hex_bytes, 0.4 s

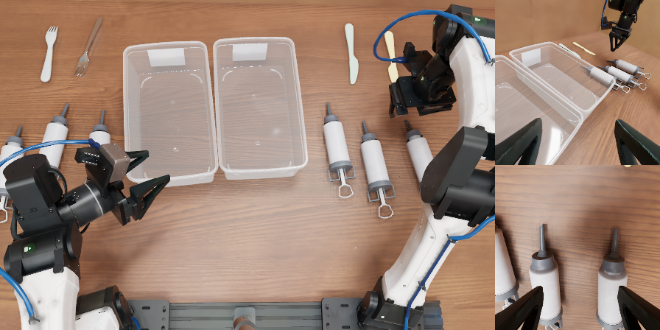R 370 781 386, -3 100 -6, 99 4 14, 63. L -129 665 216, 76 28 58, 64 -20 -74, 60. Camera 892, 4 95 32, 100 -4 0

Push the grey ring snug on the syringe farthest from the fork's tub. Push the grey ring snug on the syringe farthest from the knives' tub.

86E9988BB7E76FC7CC53674C5D37CF90460B6A65BC
